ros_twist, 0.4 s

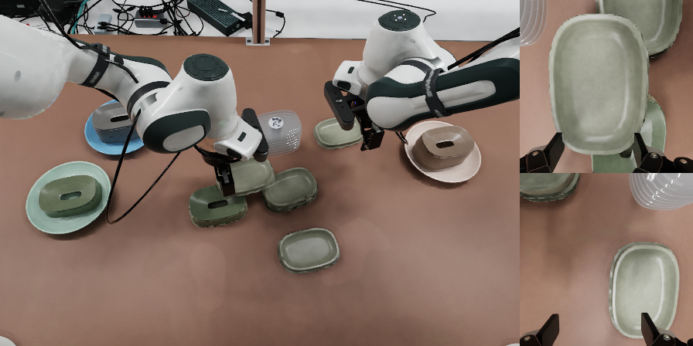R 556 -254 62, 3 -3 -100, 95 31 2, 88. L 417 84 62, -1 -1 -100, -95 -30 1, 74. Camera 0 0 802, 51 0 -86, 1 -100 1

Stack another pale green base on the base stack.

right_twist: {linear: {x: 0.105, y: -0.084, z: -0.022}, angular: {x: 0.01, y: -0.01, z: -0.06}}
right_gripper: {position: 0.088}
left_twist: {linear: {x: -0.017, y: -0.138, z: 0.008}, angular: {x: -0.01, y: 0.00, z: 0.08}}
left_gripper: {position: 0.040}
